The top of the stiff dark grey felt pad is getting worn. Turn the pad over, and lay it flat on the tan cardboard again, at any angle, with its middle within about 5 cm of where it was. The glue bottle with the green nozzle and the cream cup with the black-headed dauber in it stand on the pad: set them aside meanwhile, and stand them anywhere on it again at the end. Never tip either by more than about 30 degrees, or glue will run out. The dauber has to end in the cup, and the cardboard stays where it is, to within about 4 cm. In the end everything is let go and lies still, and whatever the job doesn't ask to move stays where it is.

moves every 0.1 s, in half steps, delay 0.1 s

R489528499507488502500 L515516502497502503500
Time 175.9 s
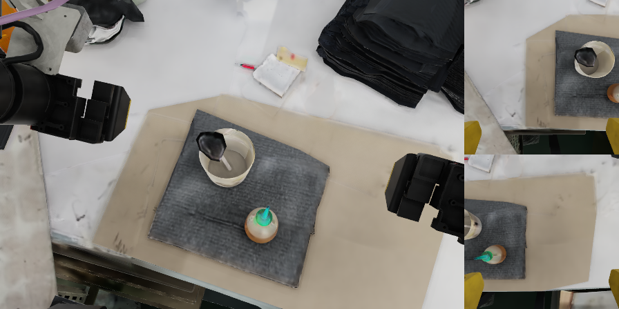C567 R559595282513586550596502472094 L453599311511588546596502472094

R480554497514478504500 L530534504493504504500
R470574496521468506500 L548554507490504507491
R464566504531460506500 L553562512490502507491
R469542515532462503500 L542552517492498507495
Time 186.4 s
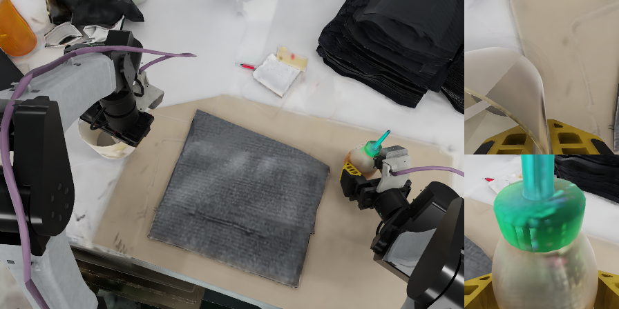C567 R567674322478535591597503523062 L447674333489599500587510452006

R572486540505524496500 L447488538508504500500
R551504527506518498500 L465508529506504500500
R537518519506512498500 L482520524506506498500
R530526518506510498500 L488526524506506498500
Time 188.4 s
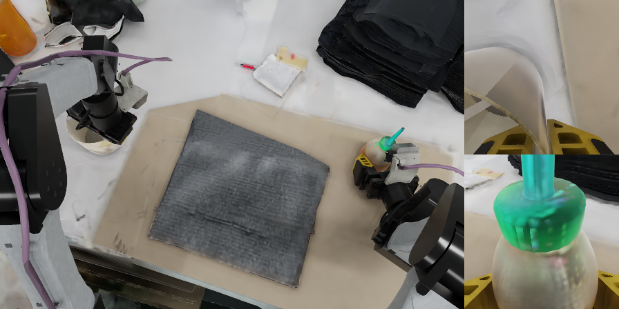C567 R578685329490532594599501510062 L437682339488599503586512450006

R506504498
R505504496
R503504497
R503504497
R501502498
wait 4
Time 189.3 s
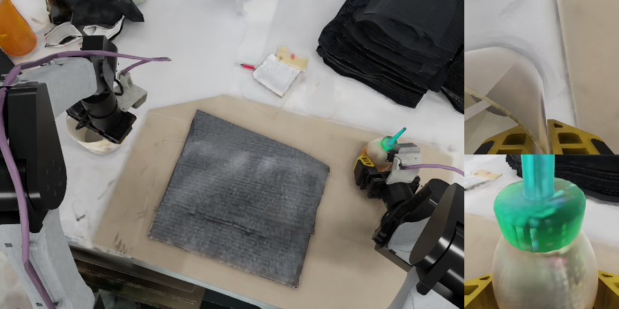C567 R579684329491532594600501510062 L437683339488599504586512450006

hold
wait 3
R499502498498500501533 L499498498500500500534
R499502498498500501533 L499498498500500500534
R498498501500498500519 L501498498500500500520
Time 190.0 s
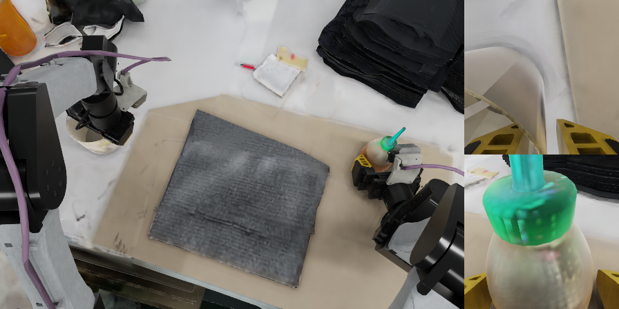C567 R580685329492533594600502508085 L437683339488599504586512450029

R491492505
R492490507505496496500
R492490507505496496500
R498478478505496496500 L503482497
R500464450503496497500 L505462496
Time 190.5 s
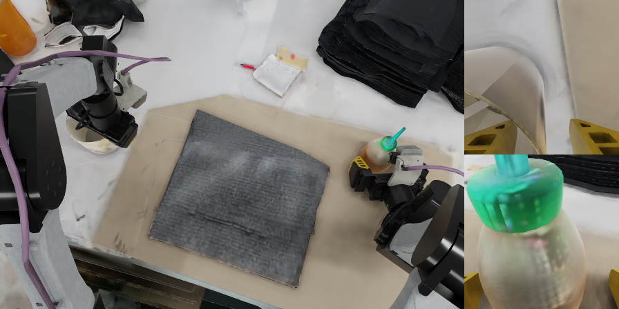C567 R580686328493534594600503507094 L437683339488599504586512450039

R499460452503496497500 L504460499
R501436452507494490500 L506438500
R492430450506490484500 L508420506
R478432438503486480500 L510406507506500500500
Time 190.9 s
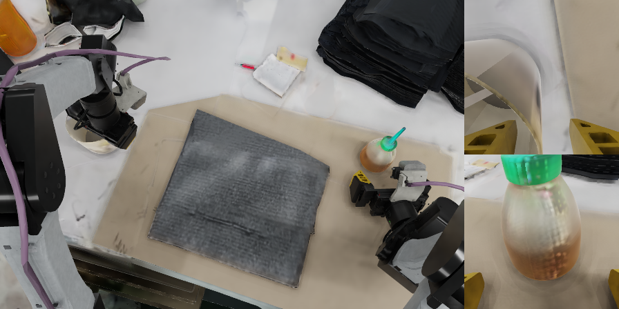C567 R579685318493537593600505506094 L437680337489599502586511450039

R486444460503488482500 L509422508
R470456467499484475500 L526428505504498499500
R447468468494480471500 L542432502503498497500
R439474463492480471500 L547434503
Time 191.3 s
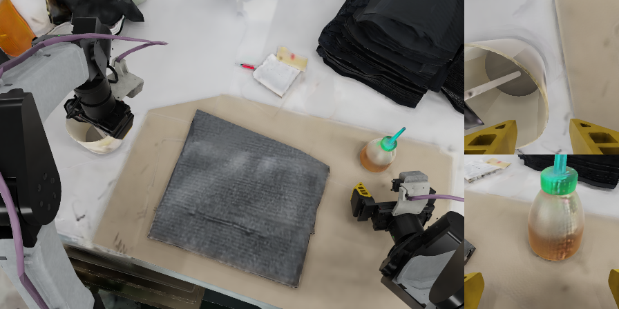C567 R576679310491539592599498510094 L438671339489599504586512449039

R436472467490478465500 L560446507507496494508
R438474466489480462500 L572464512508494491508
R446480466487482464500 L570478511508494491505
R444482464485482463500 L575486516508494491506
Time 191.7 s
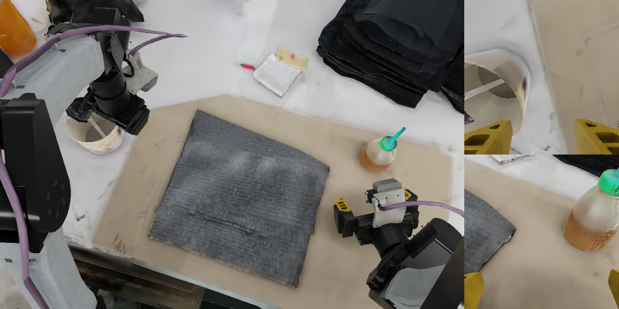C567 R564676303487546588597486521094 L447667339490599505585511449047

R443486462484482461500 L576492519510492491506
R445490462484484467500 L569494522510492491500
R445490460484484465500 L576504524509492489506
R443492456483484463500 L579510527509492489505
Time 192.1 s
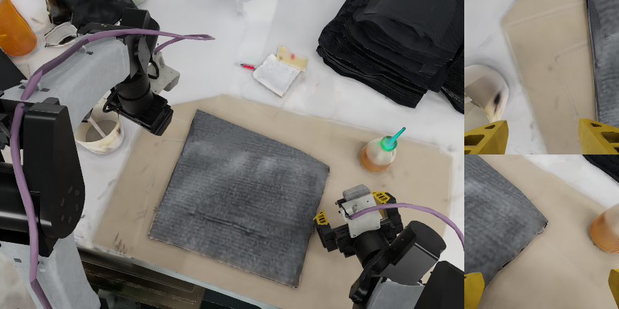C567 R553674297487554583591473532094 L458667340492599507585510449054

R448494459484486467500 L572512527508492491500
R446494457482486468500 L579512527507492490506
R447496453480486466500 L581512528509492489506
R449496454480488468500 L573508529510492491500
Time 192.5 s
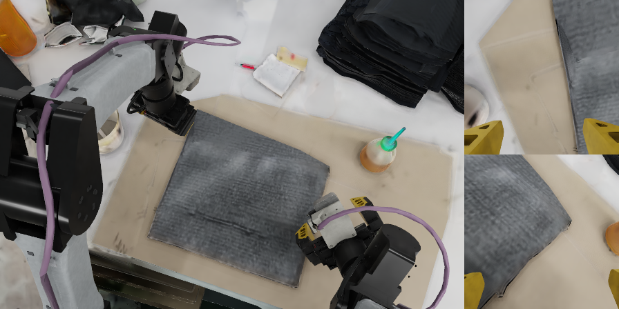C567 R542672292488561578582462542094 L468669342495600509586509450061

R450498450480488466500 L577510528509492489506
R449504446477490465500 L581512528509492489505
R455508446477492469500 L575510528509492489500
R457506444476492467500 L579512527509492489506
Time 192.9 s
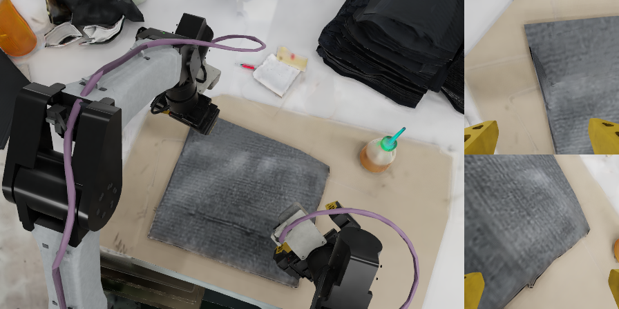C567 R530670286490567573570452553094 L479672344498599512587508451068

R455508440475494465500 L583512526509492489506
R459508445477494469500 L574510526507492490500
R464506442476498467500 L581512527507492490505
R466506441475500465500 L583512526507492490505
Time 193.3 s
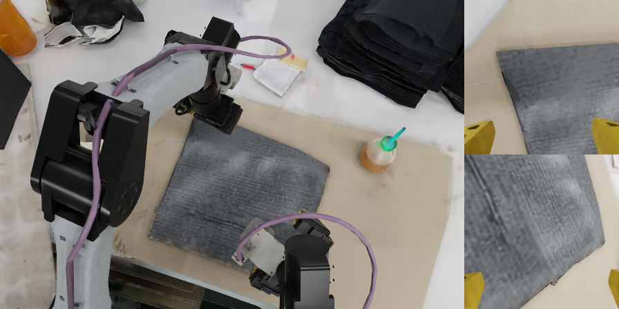C567 R519670278493574567555447565094 L490674346501599514587506452074

R468494453482500468500 L576510524507494490500
R469494459487502468500 L579512521507494490506
R473500456488502466500 L579512523507494490506
R471504456489502468500 L576512524507492490500
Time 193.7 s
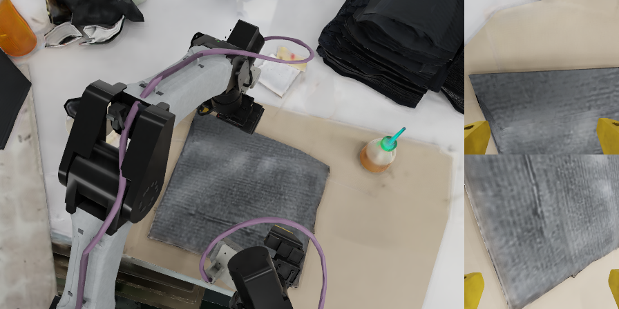C567 R509672269499582558541448575094 L500676348504599516588505453082

R479520458492504471500 L571516521507494490505
R486532460497506474500 L565520516508494491505
R484544459497504476500 L564524519506494492500
R489526476502506485500 L551518517506494492500
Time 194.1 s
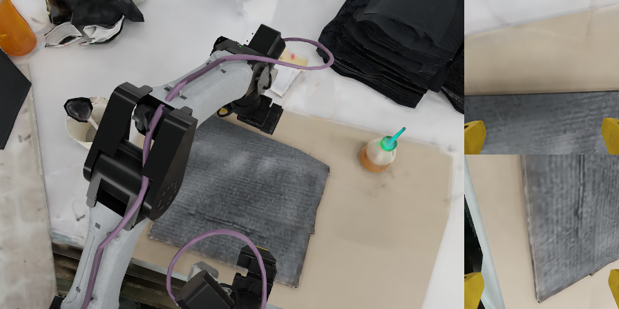C567 R503679260509586550527449582094 L510679350506598519589503454088

R493526496507508494500 L540524515506494492500
R492526509511510501500 L529528513505494494500
R492534509510506499500 L526534511505496494500
R493530506508502498500 L525536507503496495500
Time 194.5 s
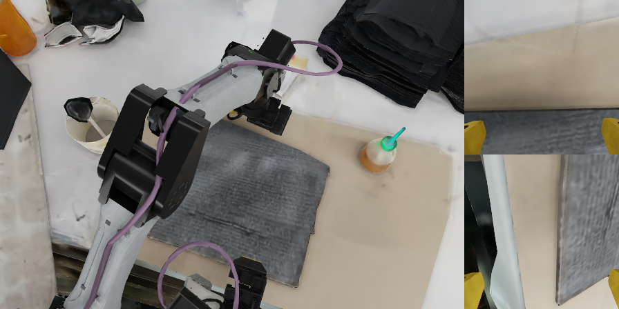C567 R502687257515586548525450583094 L514683351508598520589502455088

R495522510509502502500 L523528506503498495500
R494516514509502504500 L520522505
R497514511509502502500 L515522502
R499514511508502500500 L512524499
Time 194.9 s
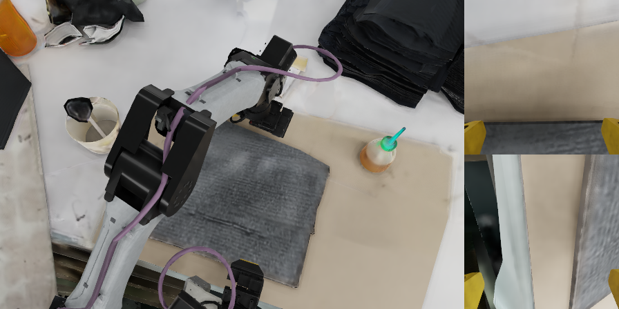C567 R501692257515586548525449583094 L515686352509597521589502455088

R501512510506502500500 L512526497
R503510510506502500500 L511528495
R505510509506502498500 L511530495
R504508507 L509526495
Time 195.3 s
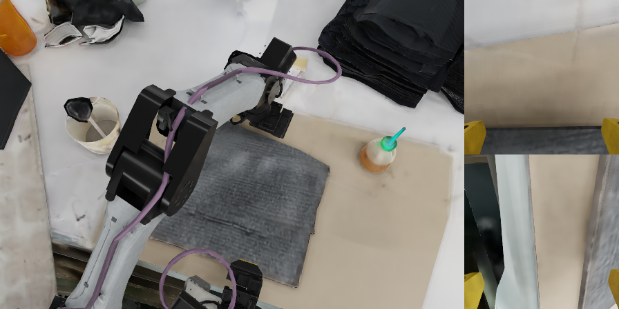C567 R500695257515586549526449582094 L516688352509597522589502455088

R506504507 L509522495
R504498507 L509518495
R506494507 L509516495
R509494504 L509514495
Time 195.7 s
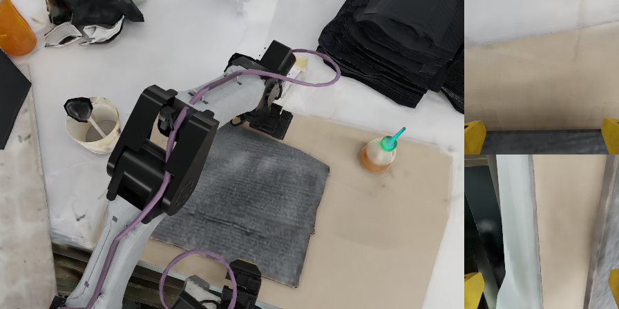C567 R500696258514586550526449582094 L516689352509597522589502455088

R509496504503500495500 L510514497
R509496504503500495500 L509512495
R509496504 L507510496
R509496502 L504502499
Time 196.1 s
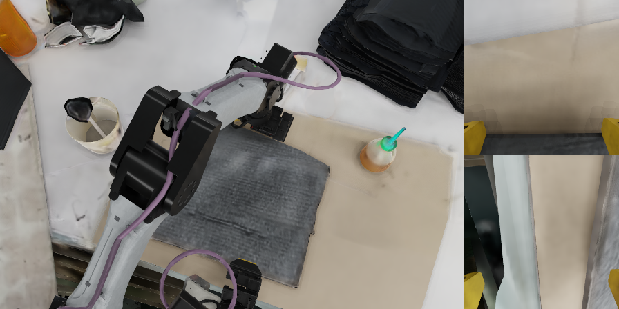C567 R500696258514585550526448581094 L516691352509597521590502456088

R506498500
hold
hold
hold
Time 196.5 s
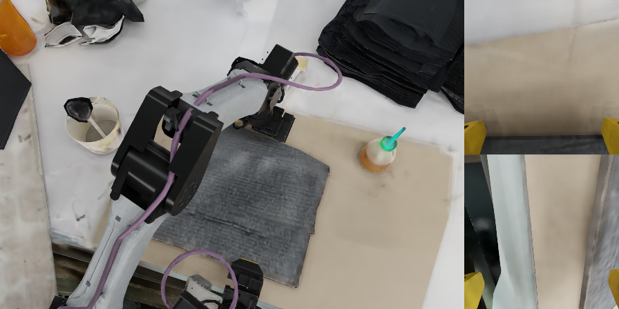C567 R501696258516585551525447581094 L517691352509597522590501456088

hold
R496498501
R496498501
hold
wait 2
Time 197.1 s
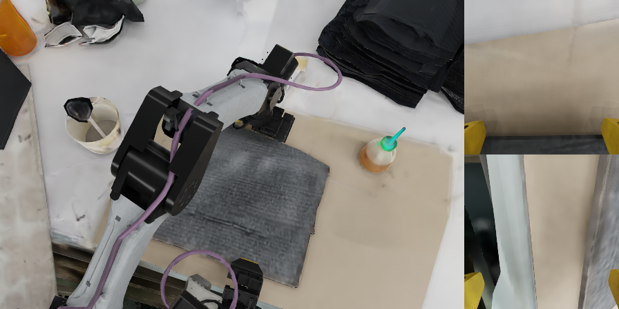C567 R501696258515585551525447581094 L517691351509597522590501456088

hold
L499506498
L499512496
L499516496
L499516496
L499516496
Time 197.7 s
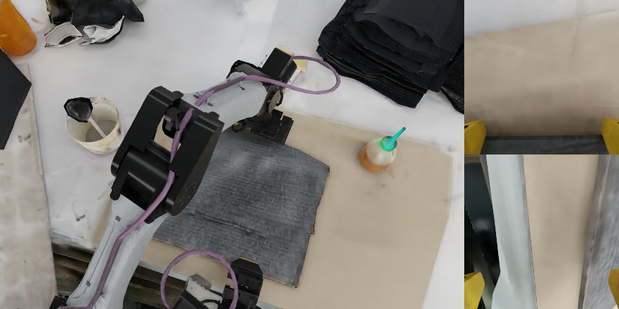C567 R501696258515585551525447581094 L516693350509597521590501456088

L498516494
L496510480
L493510462
L493510440
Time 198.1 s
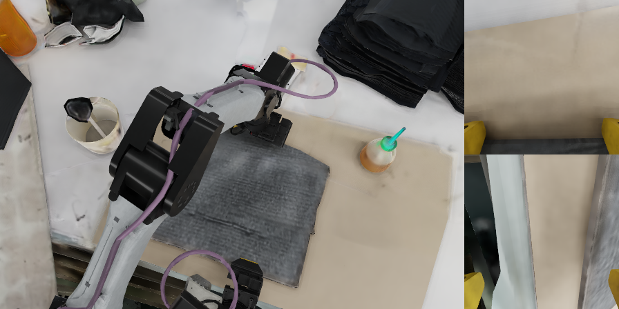C567 R501696258515585551525447581094 L516694350510597523590501456088

L494510421
L495510406493500504500
L495510404491500505500
L495510404491500505500
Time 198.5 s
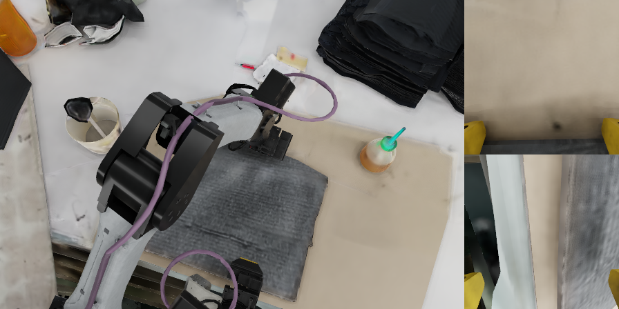C567 R501696258515585551525447581094 L516694342512596527590501456088

L493512404491498505500
L491512405490498507500
L489510405490498507500
L490508428490498507500
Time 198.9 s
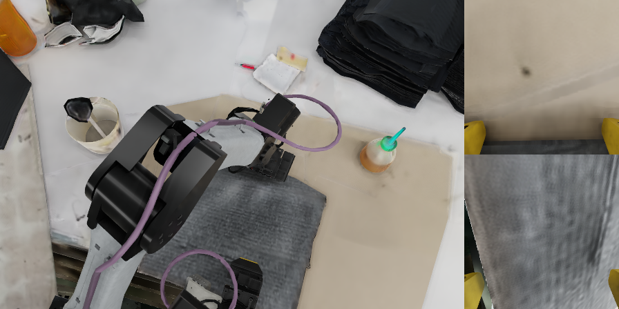C567 R501696258515585551525447581094 L517694330512595527590501456088

L487504448489498505500
R499480498508500498489 L486504467490500507500
R498458494513500496489 L486504473492500507500
R500432494521502494479 L486504473492500507500
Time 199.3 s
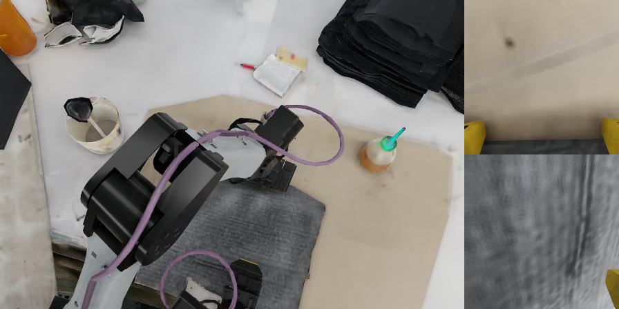C567 R500695258515584552525446581087 L517694326512596527590501456088

R507418496526504490485 L486504473489500505500
R515410502527506486473 L486504473489500505500
R519404509528508483481 L486504473490500507500
R525412514528508483490 L486504473490500507500
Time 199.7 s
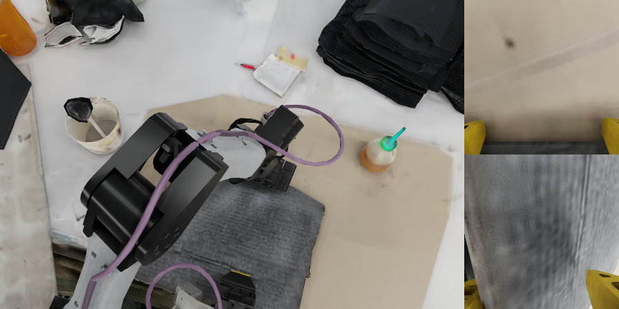C567 R498683256513579559523439576056 L517694326512596527590501456088

R528400525530508483485 L493478490489500505500
R532388532530506481485 L502450508491500505500
R532378547528506481480 L484424530493500504500
R535376555524504481487 L464400554499502502500
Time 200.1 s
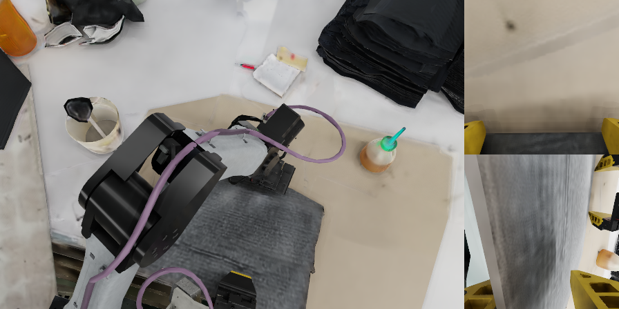C567 R498668259516571569524430567034 L515692323508598520590502456088

R537404550515502479486 L445402568506502500500
R531428541508498479492 L434412573510504499500
R525446535503494480500 L433428563510506499500
R514464525502494485500 L461448551512508499500
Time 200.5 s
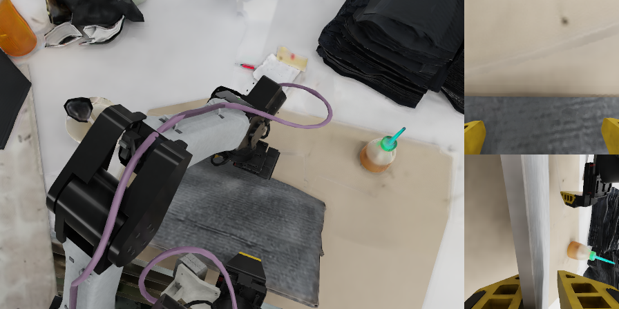C567 R503653267521565573524424560018 L504683326504599514591502458088

R504474515503494489483 L461450551514510498500
R498486507502494491483 L454446555514510498500
R496490507503496495495 L440442559514510498500
R496490507 L450448558516508497500
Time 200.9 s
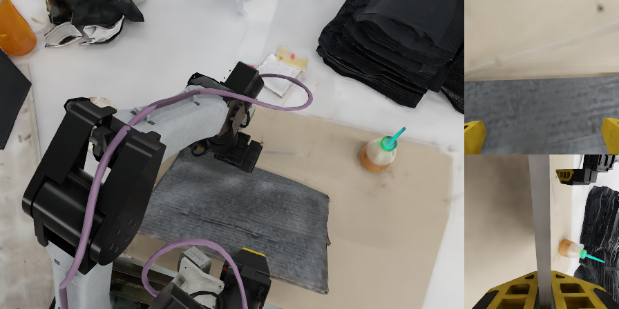C567 R505651268523564573520423561005 L495679328502599510590502457088

R496490507 L450448556516508497500
R495490506 L448448557515510500500
R497492505 L436442560515510500500
R497494505 L451448560516508499500
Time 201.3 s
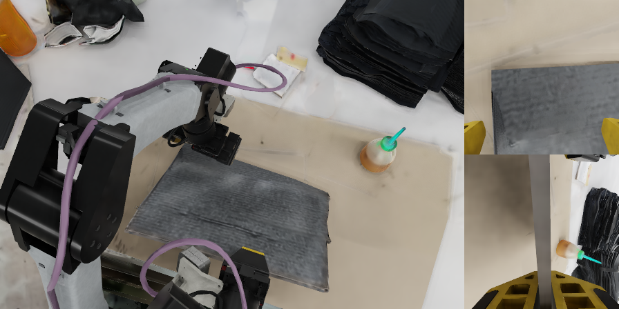C567 R504650269523564574518423561005 L485676330500600507590503457088

R499496504 L450442565518508499500
R499496502 L446440566518510499500
R499496502 L432436568519510501500
R499498502 L446442564519508501500
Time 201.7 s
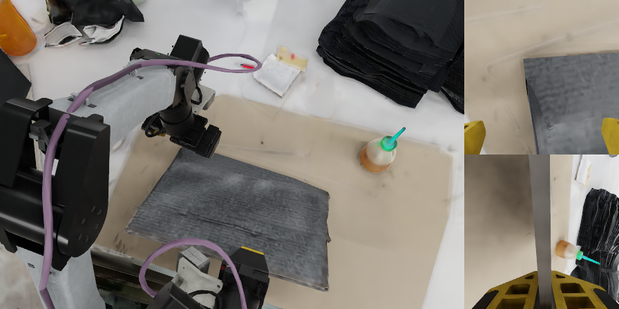C567 R504650269523563574517423561005 L475672332499600505590503456088

R501498504 L443444560519508501495
L438444558518510503495
L424442560516510506500
L438446558518508503500
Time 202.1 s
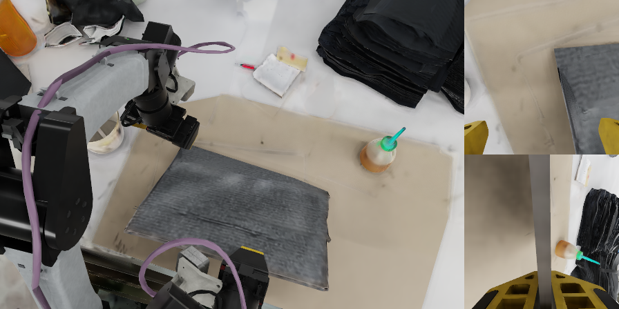C567 R504650269523563574517423561005 L465668334498600503589503455083

L433448555518510505489
L427452548517510508489
L414450548515510508494
L429452550517508508500
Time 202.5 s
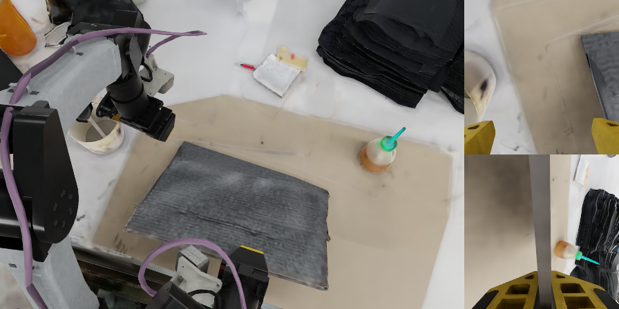C567 R504650269523563574518422560005 L455665336498600501589502455073

L427454548515510510484
L425460543514512511484
L421462542514510511492
L420468540512508511500
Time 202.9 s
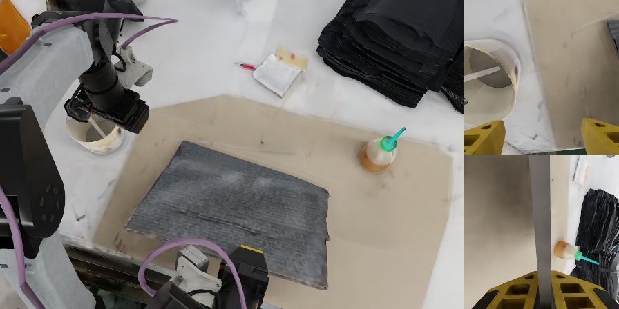C567 R504650269522563575518422560005 L445661337496600501588503454057

L443476540512508511500
L453480539512510511487
L455486538511508509487
L455488538511508509493
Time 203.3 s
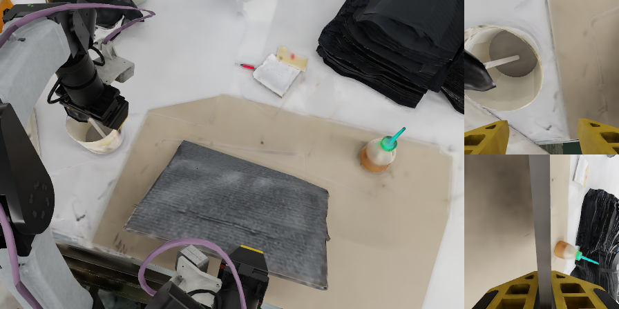C567 R504650269522563575518422560005 L438658337494600500588505452048

L451488539513506509500
L455488540514506511500
L458488541513506509500
L460488541513504509500
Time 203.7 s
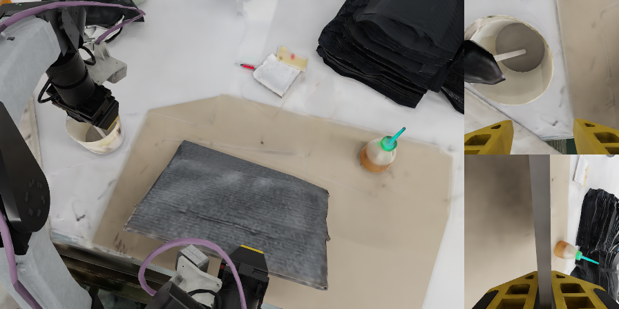C567 R504650269523563575518422560005 L434658336494600499587505451045

L458488541513504509500
L462490540511504509500
L468492541513504509500
L472492541513504509500
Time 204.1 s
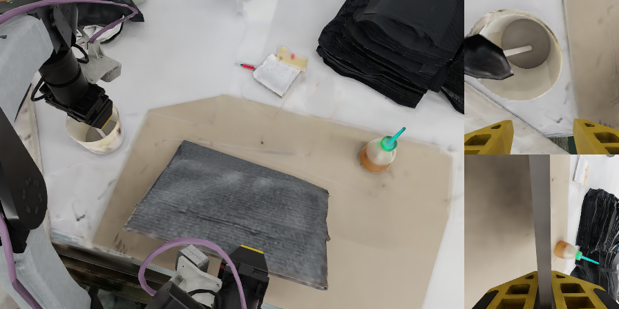C567 R504650269523563575518422560005 L432657336493600499587505451045

L476492540513504509500
L476492540513504509500
L476492540513504509500
L479494535512502507500
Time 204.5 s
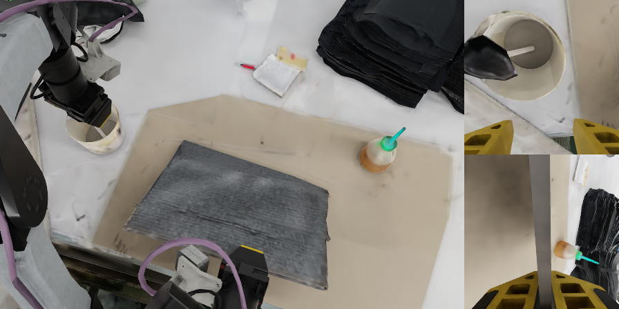C567 R504650269523563575518422560005 L431657337492600499587507450045

L484496525510502505500
L490498517507500502500
L497500511
L500500506
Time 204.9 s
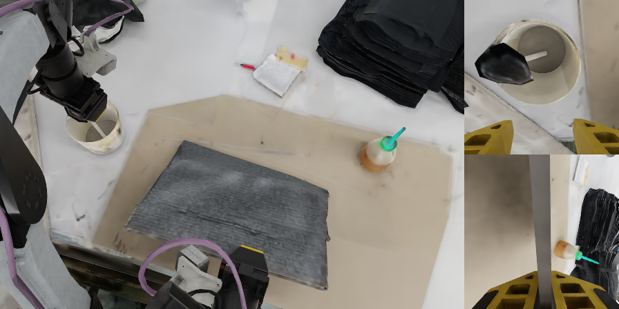C567 R504650269523563575518422560005 L429656341489599503586511450045

hold
hold
hold
R498478507495506510496
R494458514490512522496
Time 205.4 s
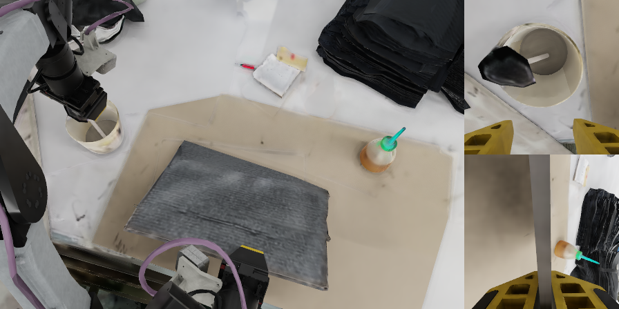C567 R504650269523563574518422560005 L428656341489599504586511450045

R488434522485518536496
R478422525482518547496
R478428519477516550496
R480438510473514550496
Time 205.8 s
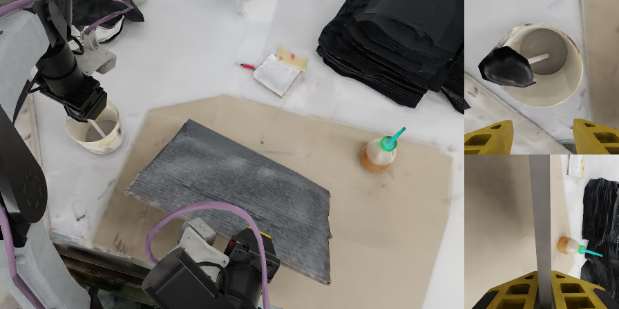C567 R505638275522568570538428558005 L428656341489599504586511450045

R478450504471512550496
R476456503469510553496
R475460501470510555496
R473460501471510556496
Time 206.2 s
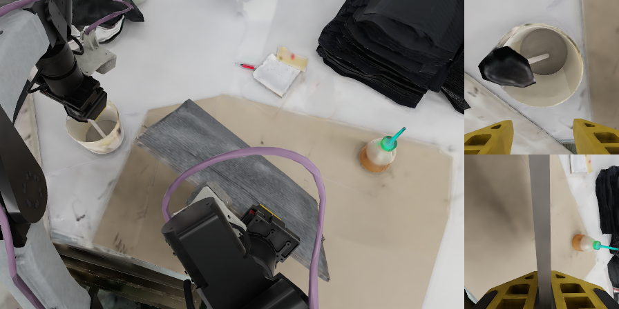C567 R506627279513578561560445558005 L428656341489599504586511450045

R471464502473510556496
R470468503473510558496
R468474503473510558496
R468476503474510560496
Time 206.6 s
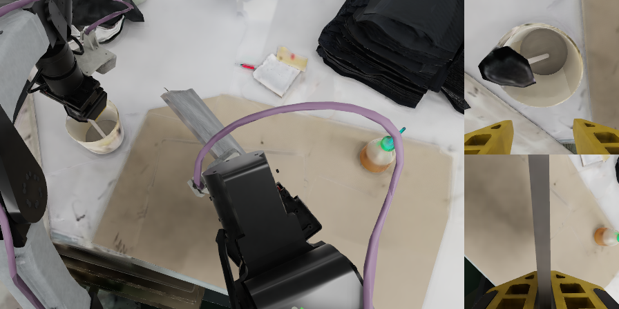C567 R508621282501586551578467553005 L428656341489599504586511450045

R466480506474510562496
R467484508474510562496
R465490508474510562496
R463492509477508563496
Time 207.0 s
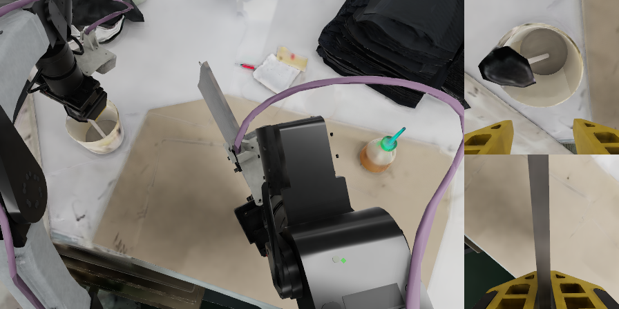C567 R511620285488590542589491544005 L428656341489599504586511450045

R463498509477508563496
R464500511477508565496
R463506515477508565496
R465510516478508567496
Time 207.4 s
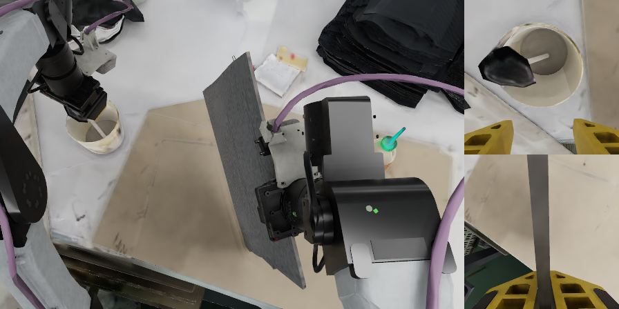C567 R513623287473591532594517531005 L428656341489599504586511450045

R465516514478508567496
R466522512478510567496
R465532510478510567496
R465536510478510569496
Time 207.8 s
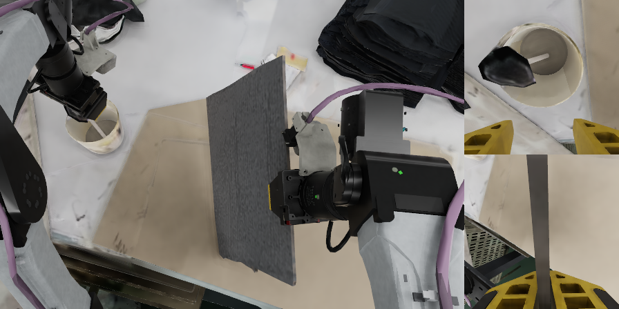C567 R516629290457587526590540516005 L428656341489599504586511450045

R467538509478510569496
R467544508476510569496
R470544505476512569496
R474544503478514569496
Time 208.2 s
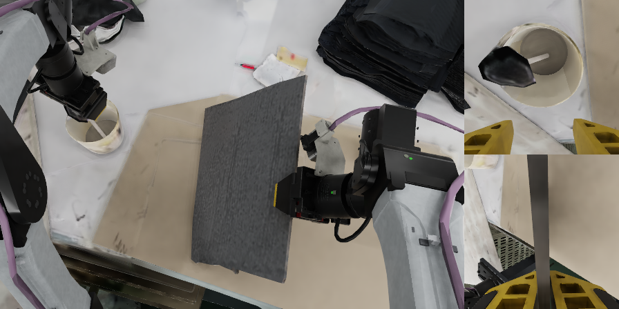C567 R518639293440577521579561499005 L428656341489599504586511450045

R483550499486510567496
R493556496492506565496
R494544495499502554496
R497548488501498552496
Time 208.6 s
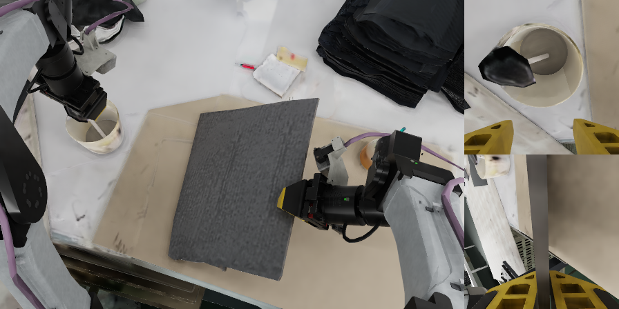C567 R521650294425562522561578489005 L428656341489599504586511450045

R501554481502498549496
R500552479501498546496
R497554476500496544496
R495552476501496539496
